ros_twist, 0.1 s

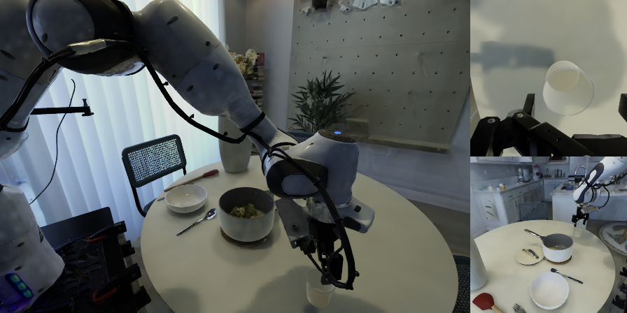R 583 -360 109, 1 -1 -100, 52 85 0, 83. Camera 188 -584 584, 52 76 -39, 82 -57 -2

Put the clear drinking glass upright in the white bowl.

twist: {linear: {x: -0.003, y: 0.003, z: -0.037}, angular: {x: 0.00, y: 0.00, z: 0.00}}
gripper: {position: 0.082}
